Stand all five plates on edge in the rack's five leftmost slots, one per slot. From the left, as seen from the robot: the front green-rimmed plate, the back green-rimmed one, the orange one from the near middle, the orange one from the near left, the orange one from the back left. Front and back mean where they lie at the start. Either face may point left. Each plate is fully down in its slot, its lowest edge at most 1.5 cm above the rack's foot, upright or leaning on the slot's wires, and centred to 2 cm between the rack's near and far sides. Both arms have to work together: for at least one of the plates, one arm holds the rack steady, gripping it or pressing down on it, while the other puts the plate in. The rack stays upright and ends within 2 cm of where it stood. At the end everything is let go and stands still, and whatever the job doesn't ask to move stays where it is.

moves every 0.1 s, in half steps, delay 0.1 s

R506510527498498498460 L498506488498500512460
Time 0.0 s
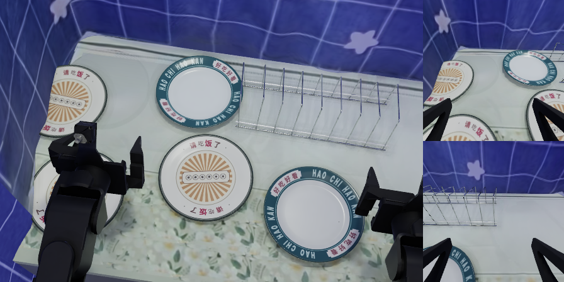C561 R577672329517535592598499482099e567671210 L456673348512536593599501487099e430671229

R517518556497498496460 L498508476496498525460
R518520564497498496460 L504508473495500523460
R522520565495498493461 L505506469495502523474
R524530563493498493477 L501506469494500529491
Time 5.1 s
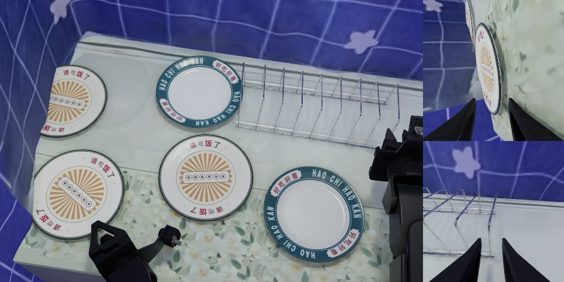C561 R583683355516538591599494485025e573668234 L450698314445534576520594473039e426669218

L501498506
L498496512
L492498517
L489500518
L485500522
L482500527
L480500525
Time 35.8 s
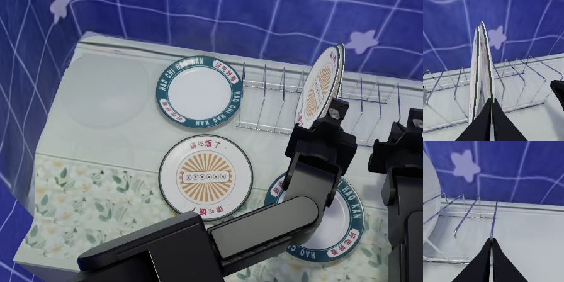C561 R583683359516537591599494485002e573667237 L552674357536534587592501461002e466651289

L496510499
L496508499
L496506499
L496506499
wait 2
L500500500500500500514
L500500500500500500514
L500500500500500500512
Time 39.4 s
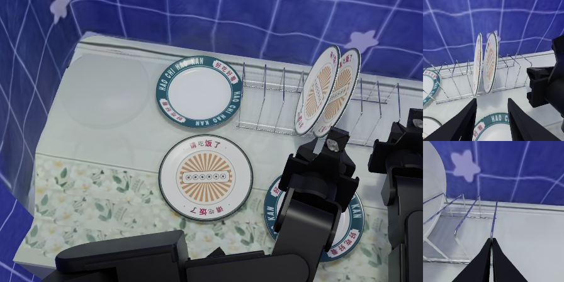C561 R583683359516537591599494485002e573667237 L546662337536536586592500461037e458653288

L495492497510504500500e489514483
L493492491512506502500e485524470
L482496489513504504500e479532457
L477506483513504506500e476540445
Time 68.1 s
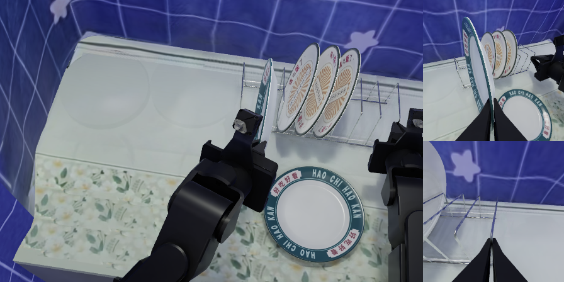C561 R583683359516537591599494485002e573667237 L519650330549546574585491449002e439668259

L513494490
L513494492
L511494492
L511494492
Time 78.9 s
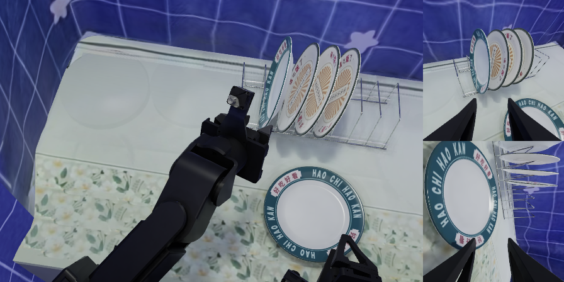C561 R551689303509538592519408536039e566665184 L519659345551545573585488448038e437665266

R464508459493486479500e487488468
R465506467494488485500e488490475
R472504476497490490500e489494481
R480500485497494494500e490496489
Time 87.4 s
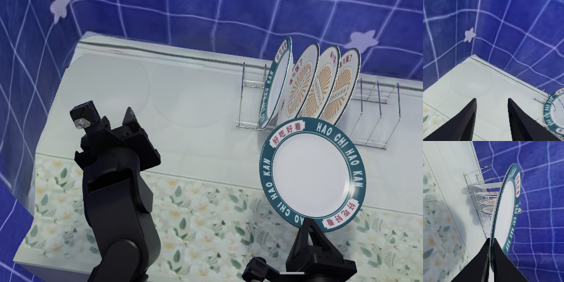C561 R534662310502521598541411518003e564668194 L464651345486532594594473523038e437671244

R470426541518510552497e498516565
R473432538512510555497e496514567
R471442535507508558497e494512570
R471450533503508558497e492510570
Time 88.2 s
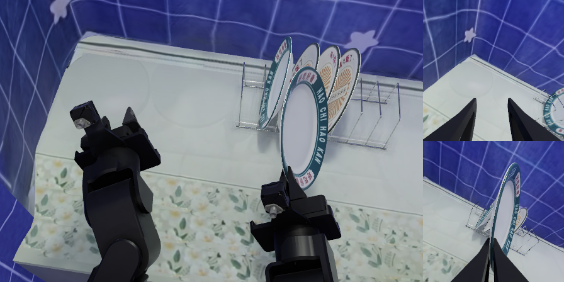C561 R524646320498525597595471510003e565671218 L464651345486532594594473523038e437671244

R450496516478494544497e491498562
R449498512479492537497e492498556
R451500509481492533497e491496550
R454502505482492527497e492496544
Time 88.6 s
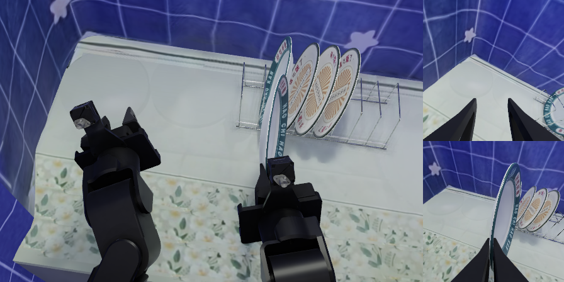C561 R515648321484539591599503516003e565671227 L464651345486532594594473523038e437671244

R460502504485492520497e491496536
R468500505488494514497e490498528
R479498505493496509497e491498520
R485494506e492500513
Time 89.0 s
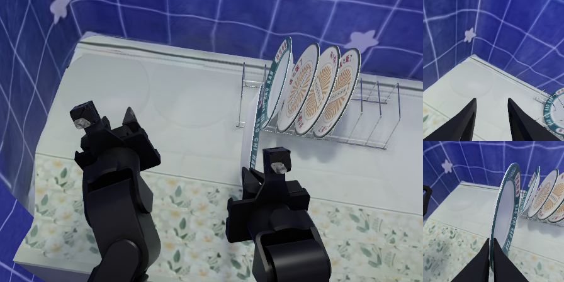C561 R510649320476545586597515519003e565670232 L464651345486532594594473523038e437671244

R493496507
R495496509
R493496507
R495496507
R495496505
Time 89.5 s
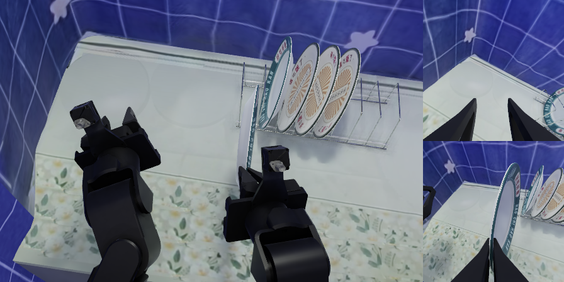C561 R510648321475545586597516520003e565670233 L464651345486532594594473523038e437671244

R497498505
hold
hold
hold
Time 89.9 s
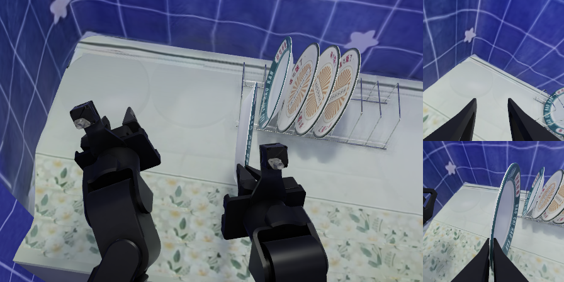C561 R509648321475545586597516520003e564670235 L464651345486532594594473523038e437671244

hold
R506510527
R510520555
R518524564
R524528565
R522534565
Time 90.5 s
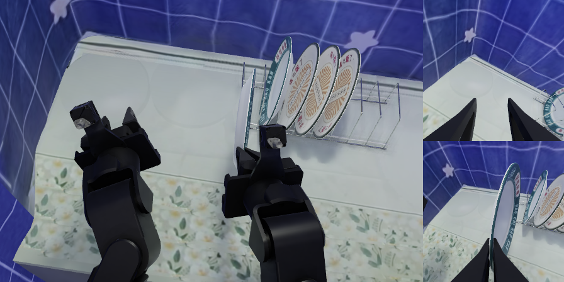C561 R509651332473543586596517521003e565669240 L464651345486532594594473523038e437671244

R525532559497504494497
R525534559497504494497
R522536563
R525532557
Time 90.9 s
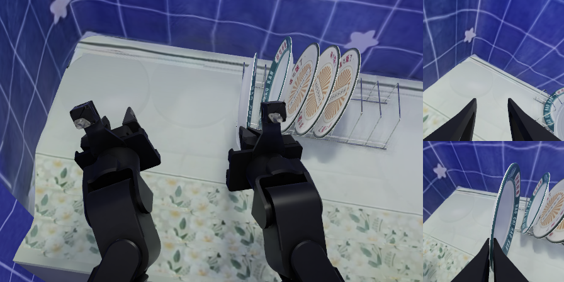C561 R511656343474544586596516521003e566666246 L464651345486532594594473523038e437671244

R525534559
R521536562
R521532558
R520530550
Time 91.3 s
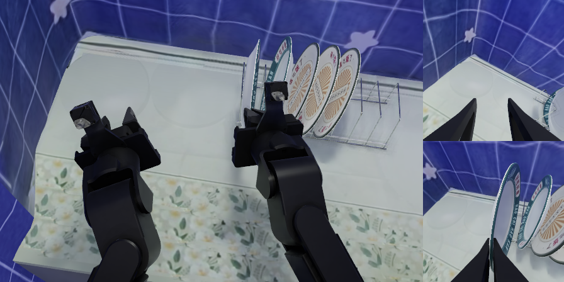C561 R515662355476544586597515520003e567664252 L464651345486532594594473523038e437671244

R512530541
R512524539
R515520530
R511518523
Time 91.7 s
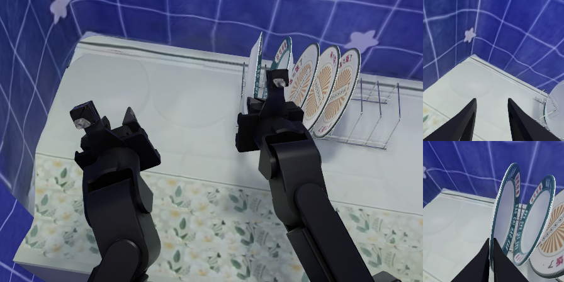C561 R516666362475545586597515520003e567662256 L464651345486532594594473523038e437671244

R509518517
R506516513
R506514511
R505508509
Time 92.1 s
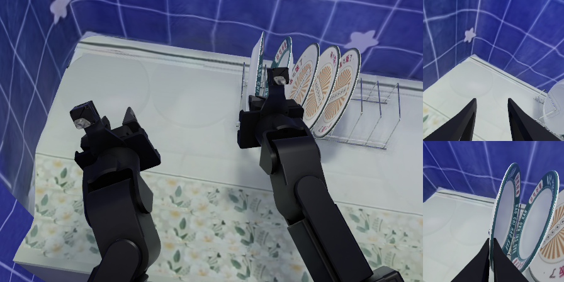C561 R517669364476545586597514520003e567662257 L464651345486532594594473523038e437671244

R505508505
R505510505
R505514503
R506510501
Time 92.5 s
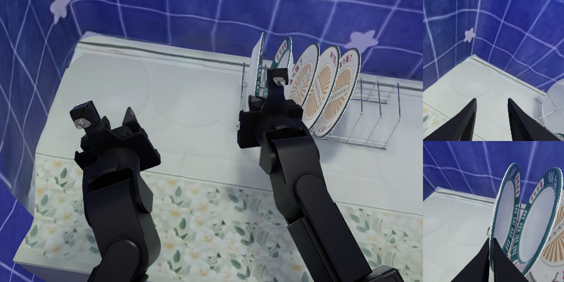C561 R517671365476544586597514520003e567662258 L464651345486532594594473523038e437671244

R506508499
R504508499
R506508499
R504508499
R504506499
R504506499
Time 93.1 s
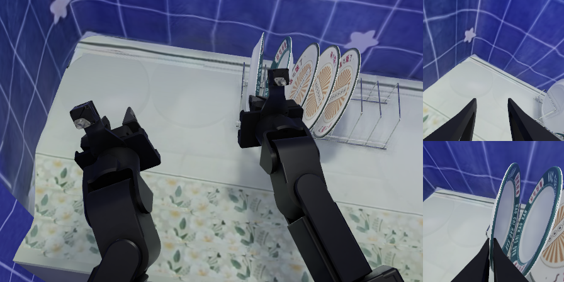C561 R517671365476544586597515520003e567662258 L464651345486532594594473523038e437671244

R502506498
R502504498
R502504498
R502504500
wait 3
R500502500500500500514
R502502500500500500513
R500502500500500500511
R500494500
R500494500
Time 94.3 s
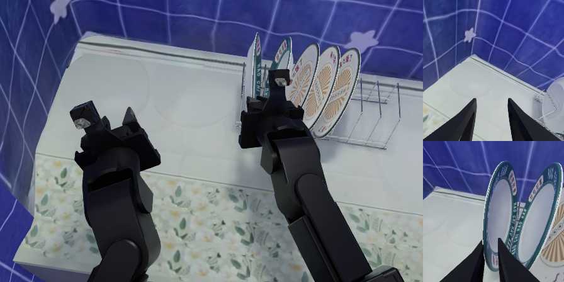C561 R517672365476545586597515519015e567662258 L464651345486532594594473523038e437671244

R500496500
R507484477
R511474452
R512464431504500501524
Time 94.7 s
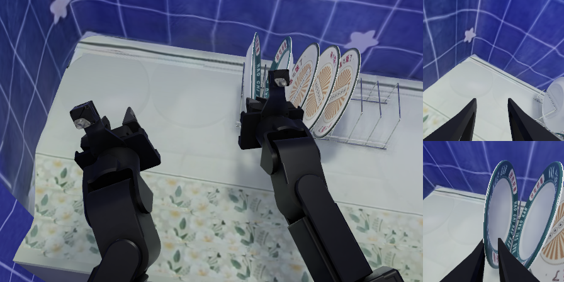C561 R517670362475546585597517520015e568663255 L464651345486532594594473523038e437671244

R514470431504500499524
R507472440504500499514
R500446447
R496422448
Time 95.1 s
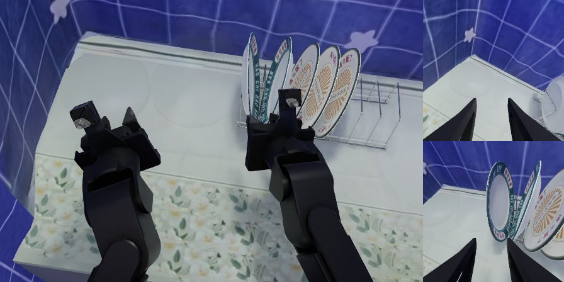C561 R519666352476546585597517519038e570665248 L464651345486532594594473523038e437671244

R493434467506496499500
R494466485506496501500
R501500494
R504504497
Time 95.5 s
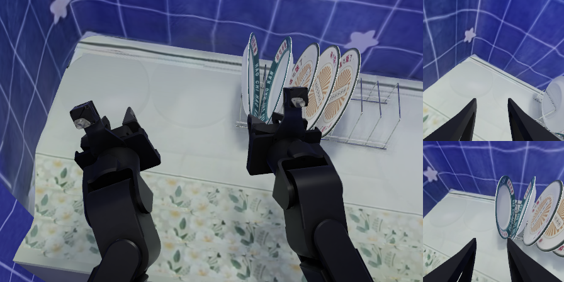C561 R519656347475544586597517520038e571665246 L464651345486532594594473523038e437671244

R501506496
R502504498
R499504496
R500504498
R500504498
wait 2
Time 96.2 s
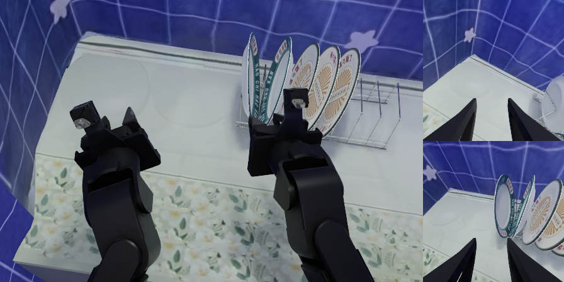C561 R519657346475544586597516520038e571665246 L464651345486532594594473523038e437671244

hold
hold
hold
hold
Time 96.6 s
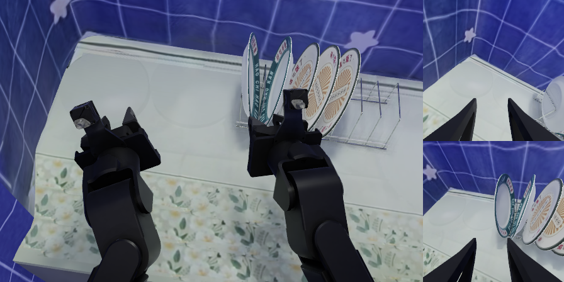C561 R519657346475544586597516520038e571665246 L464651345486532594594473523038e437671244

hold
hold
hold
hold
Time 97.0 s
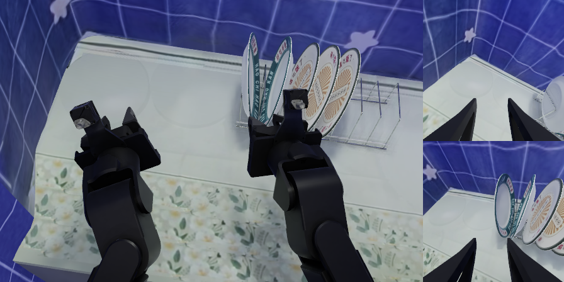C561 R519657346475544586597516520038e571665246 L464651345486532594594473523038e437671244

hold
hold
hold
hold
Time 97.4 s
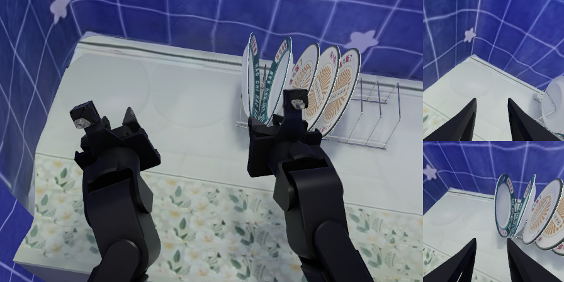C561 R519657346475544586597516520038e571665246 L464651345486532594594473523038e437671244

done
